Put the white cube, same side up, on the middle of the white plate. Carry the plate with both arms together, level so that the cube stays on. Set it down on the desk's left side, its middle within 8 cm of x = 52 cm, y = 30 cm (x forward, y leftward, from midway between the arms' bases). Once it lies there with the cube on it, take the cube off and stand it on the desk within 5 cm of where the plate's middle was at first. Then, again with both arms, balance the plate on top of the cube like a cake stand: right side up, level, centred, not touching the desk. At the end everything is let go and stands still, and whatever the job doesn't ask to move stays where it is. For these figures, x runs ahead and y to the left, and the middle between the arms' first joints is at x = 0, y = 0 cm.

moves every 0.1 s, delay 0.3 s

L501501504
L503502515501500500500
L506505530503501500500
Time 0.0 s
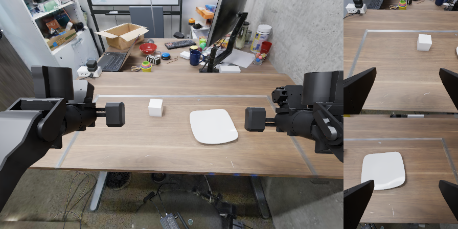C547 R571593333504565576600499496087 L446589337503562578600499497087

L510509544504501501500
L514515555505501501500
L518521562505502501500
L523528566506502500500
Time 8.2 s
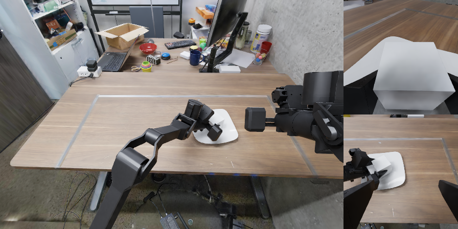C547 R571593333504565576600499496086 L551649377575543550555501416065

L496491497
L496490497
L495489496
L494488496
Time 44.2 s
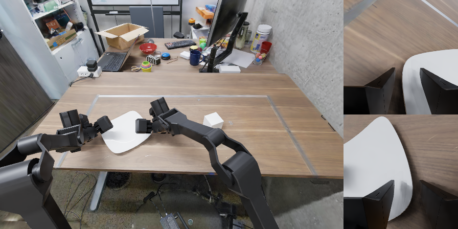C547 R472654370450573547587541529032 L414653371504564577587460529033

R499502499500500500473 L501502499500500500472
R500502499500500500487 L501502499500500499487
R500502499500500500494 L500501500500500499494
R500503499500499499495 L500501500500499500494
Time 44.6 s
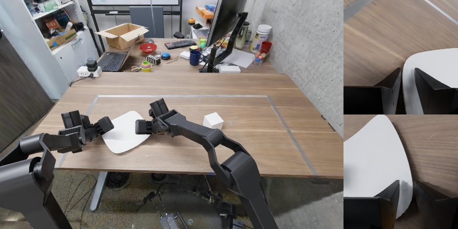C547 R471655370450573547587541529015 L414655371504564577587461529015

R500502499500499499495 L501501500500500500494
R503499499 L503498500
R506496499499501500490 L505495501
R512491498 L511489501499501500490
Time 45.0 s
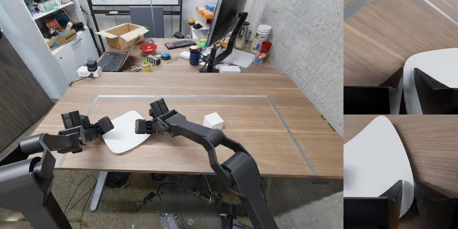C547 R471655370450572548587541528012 L415655371504564577587460529012

R515484498500501500490 L515483503
R520478499500502500490 L520476504500502500490
R523474498501503499490 L523473505501503500490
R525473498500503499490 L524471505501503500490
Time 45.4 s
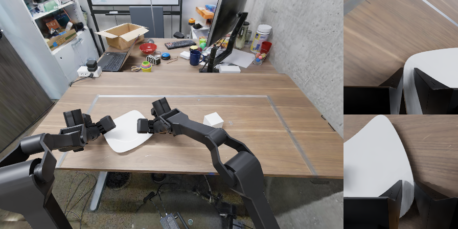C547 R474654370451573547587541527012 L417653371505565576587460528011

R525473498500503500490 L525470505501503500490
R525473498 L525472504
R525473498500502500490 L524472504500502500490
R524473498500503500490 L524471505500503500490
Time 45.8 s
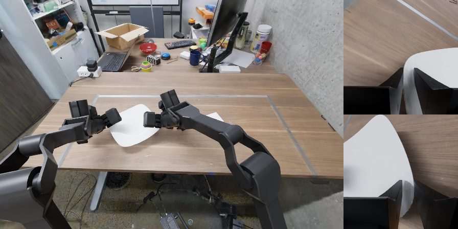C547 R484642370454573550588541523011 L427642373508564576588460524011

R524473497 L524471505500503500490
R524473497500502500490 L525472504500503500490
R524472498500503500490 L525471504500503500490
R518478498 L518478504
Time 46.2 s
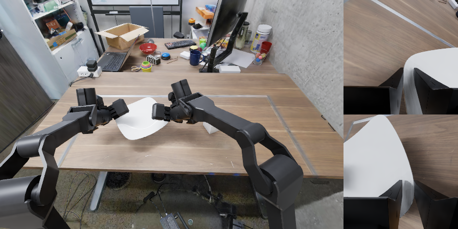C547 R494631369455573552589541519011 L437631375511564576589460521011

R513485498 L512485503
R505493499 L505493501
R500497499 L501497500
hold
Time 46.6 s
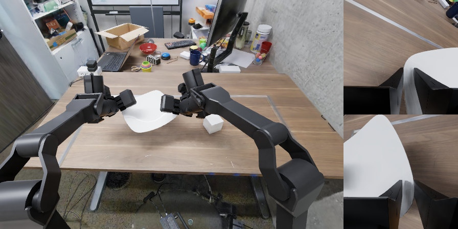C547 R502622369457573553590541516011 L446621377514565575590460518011

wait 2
R504501499500501500490 L503500501501501500490
R508501500 L508501502
R511503499 L511502503
R513503499500502500490 L514502503500502500490
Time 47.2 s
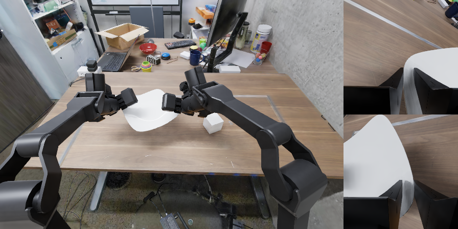C547 R503621369457573553590541516011 L447620377514565575590460518011

R514504499 L514503503
R513503499500502500490 L514502503
R513503500 L513503503500501500490
R513503500 L513502503500502500490
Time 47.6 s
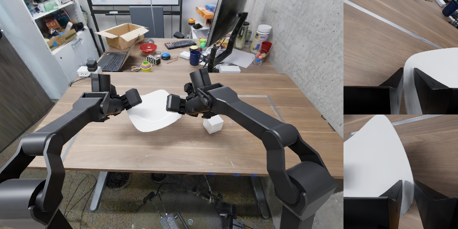C547 R508622368458573554590541514011 L452621378516564575590460515011

R513503500500501499490 L514503503
R514503499500502499490 L515502503500502500490
R514503499 L514502504
R513504500500502500490 L514503503500502500490
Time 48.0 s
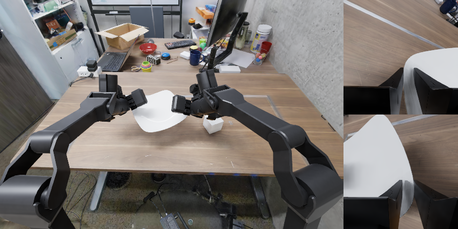C547 R513623368459573555590541512011 L457622379517564575591460514011

R513504500 L514502503
R513503499500502500490 L514502503500502500490
R514502500 L514503503
R514503500 L514502504500502499490
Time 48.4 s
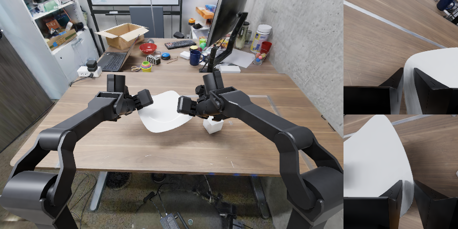C547 R518624368461573556591541510011 L463623380519565574591460512011

R513502500500502500490 L514502503
R513503499 L514503503
R513502499500502500490 L515502503500501500490
R514503500 L515502503501502500490
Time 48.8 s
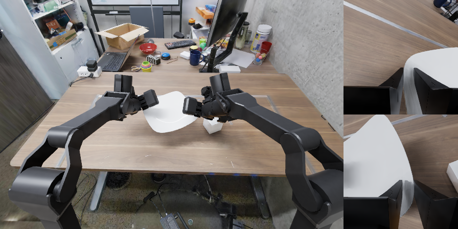C547 R524625368462573557591541508011 L468625381521565573591460510011

R514502500500502500490 L514502503
R513503500 L513503503500502500490
R513503500500502500490 L514502504
R514503500 L514502503500502500490
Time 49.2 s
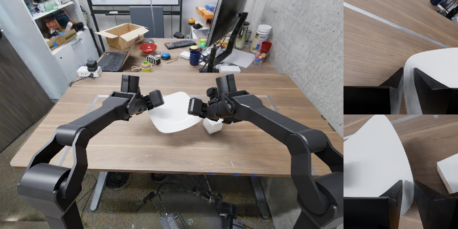C547 R529626368463573558591541506011 L474626382522564573591460507011

R514503499500501500490 L515502503
R514502500501502500490 L515502503
R513502500 L514502503500502500490
R512503499 L513502503
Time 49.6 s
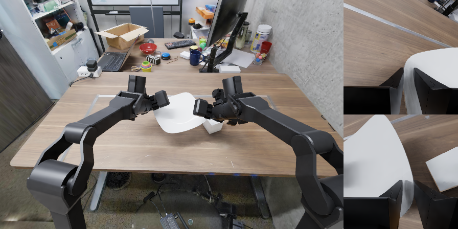C547 R535627367465573558591541504011 L480627383524564573591460505011

R513503499500502500490 L514503503
R513503499 L515502503500502500490
R514503499500502500490 L515502503
R513503500 L514502503
